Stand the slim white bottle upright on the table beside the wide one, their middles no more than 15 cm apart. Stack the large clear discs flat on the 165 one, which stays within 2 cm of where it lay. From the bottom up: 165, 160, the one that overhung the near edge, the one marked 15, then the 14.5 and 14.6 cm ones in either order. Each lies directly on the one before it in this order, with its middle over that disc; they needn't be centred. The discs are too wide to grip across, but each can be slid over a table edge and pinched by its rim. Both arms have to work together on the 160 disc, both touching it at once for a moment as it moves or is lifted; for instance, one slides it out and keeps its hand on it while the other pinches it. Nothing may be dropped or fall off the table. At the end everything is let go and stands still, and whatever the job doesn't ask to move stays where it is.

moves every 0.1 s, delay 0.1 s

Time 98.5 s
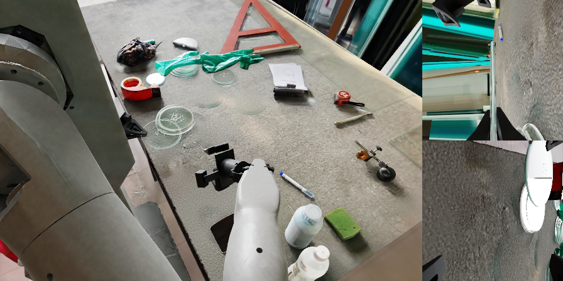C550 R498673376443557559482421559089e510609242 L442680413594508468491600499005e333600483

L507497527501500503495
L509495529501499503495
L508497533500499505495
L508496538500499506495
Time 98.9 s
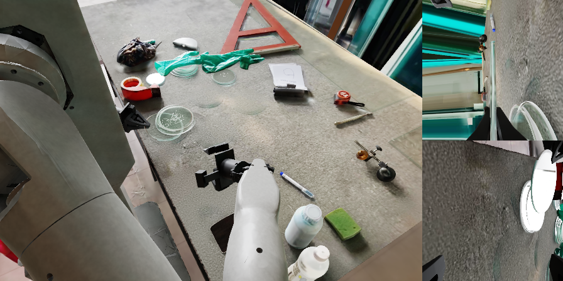C550 R498673376443557559482421559089e510609242 L443680423594515468484599498005e334593487

L507496530501499503495
L508496530501499503495
L508498533500499505495
L509497539500499506495
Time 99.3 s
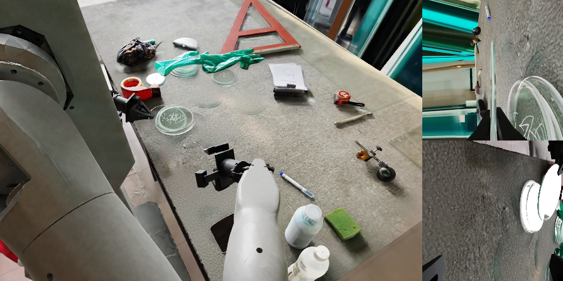C550 R498673376443557559482421559089e510609242 L446679434593520468478597497005e335586490

L509502542502499504495
L508509537502499503495
L504517521501499503495
L503518507
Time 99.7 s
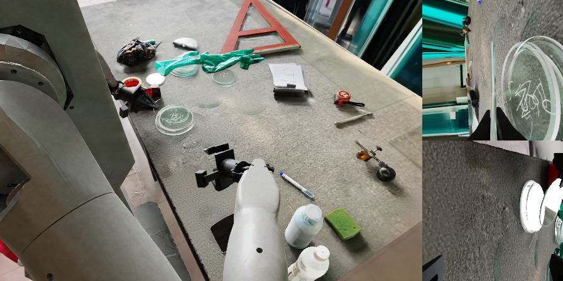C550 R498673376443557559482421559089e510609242 L448682449591528470471596499005e336582491

L503511500499499499521
L503504500499499499521
L501501502500500500516
L500502503
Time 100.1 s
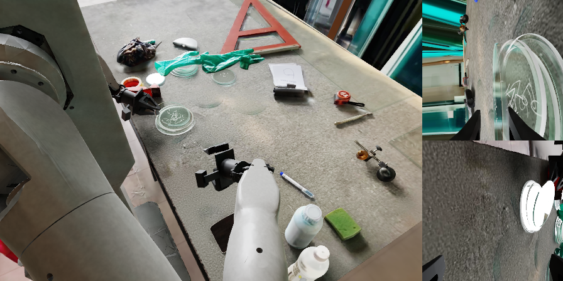C550 R498673376443557559482421559089e510609242 L449684447592526470472596497024e336586490

L500501503
L501501503
L501501503
L501502502500499503500
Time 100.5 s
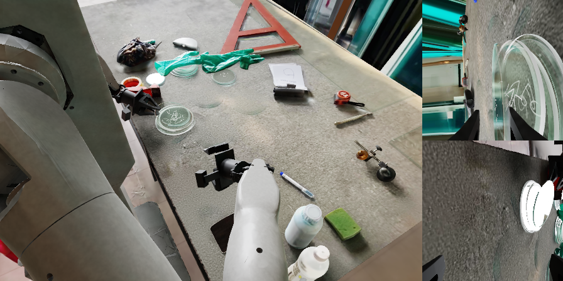C550 R498673376443557559482421559089e510609242 L449685447591526469471596497024e336585490

L501503502499499506500
L502505502499500511500
L503504501499500514500
L504504501498500516500
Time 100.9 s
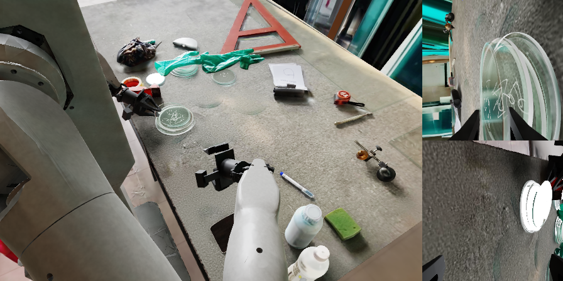C550 R498673376443557559482421559089e510609242 L449688448588537470460591496024e337584491

L504504500498500516500
L501503500498500514500
L497501499498500511500
L486497498499500506500
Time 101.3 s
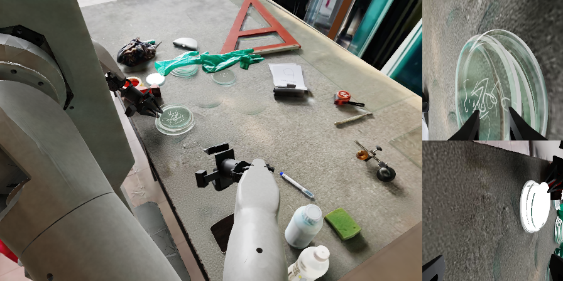C550 R498673376443557559482421559089e510609242 L449690448577556468439579494024e337579492

L476493498
L478475498500500500505
L481462498500500502505
L485454499500500501540
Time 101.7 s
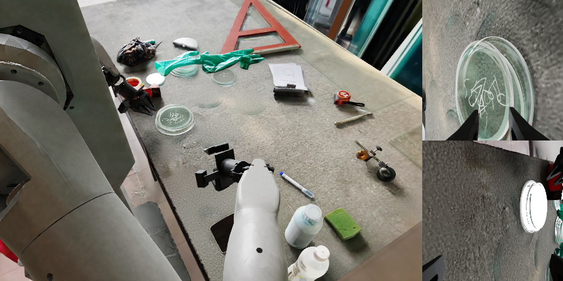C550 R498673376443557559482421559089e510609242 L443684447576557468438578493027e336571493

L490469503502500500539
L487473503502500501525e508457502
L491482500500500500507e508470502
L487479494499500501524e508466501
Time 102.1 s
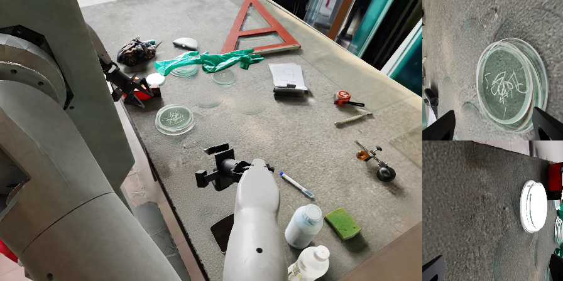C550 R498673376443557559482421559089e510609242 L440671448576556469439579494066e337555493

L481482498500500503524
L488489499500500502514
L495496501
hold
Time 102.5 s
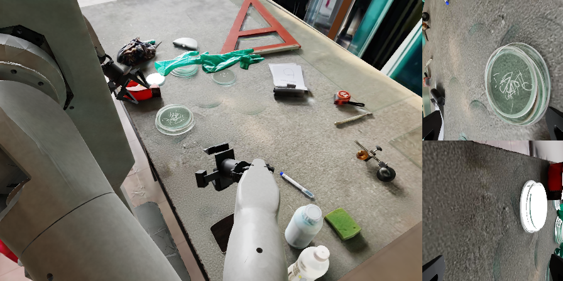C550 R498673376443557559482421559089e510609242 L436664448576557469438579495089e339544493

hold
hold
hold
hold
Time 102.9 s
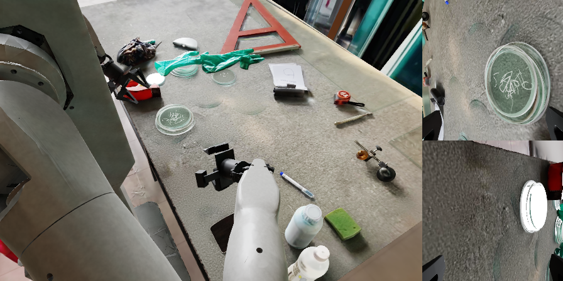C550 R498673376443557559482421559089e510609242 L436664448576557469438579495089e339544493

hold
hold
hold
hold
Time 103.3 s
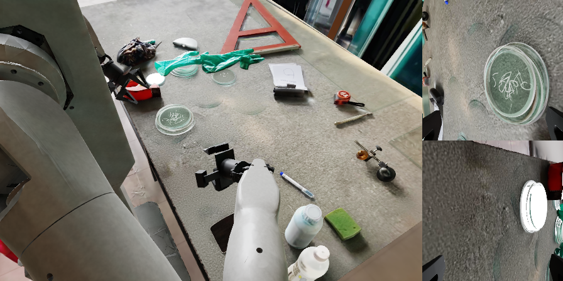C550 R498673376443557559482421559089e510609242 L436665448576557469438578495089e339544493

hold
hold
hold
hold
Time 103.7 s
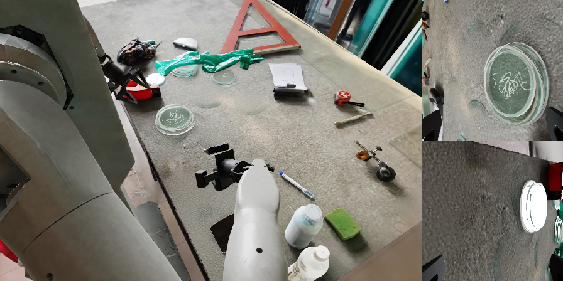C550 R498673376443557559482421559089e510609242 L436665448576557469438578495089e339544493

done
